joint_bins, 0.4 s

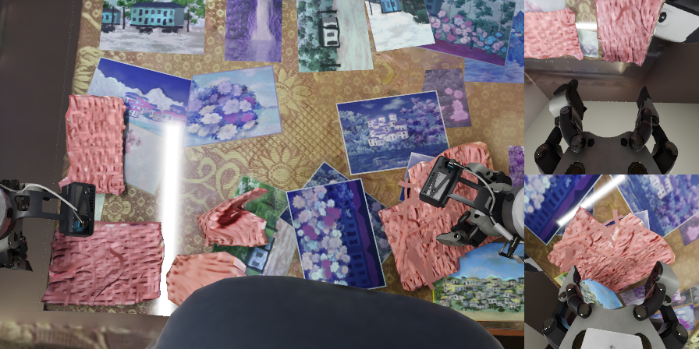R joints -12 -26 -11 -97 -32 -29 36, 393 -245 57, 13 37 -92, 95 -31 1, 118. L joints 3 9 14 -132 34 -39 -62, 215 377 155, 0 0 -100, -97 -22 0, 93. Camera 179 28 1029, 21 4 -98, 20 -98 0

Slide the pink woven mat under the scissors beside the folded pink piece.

120 121 125 139 120 131 117 249 128 128 128 128 128 128 128 196
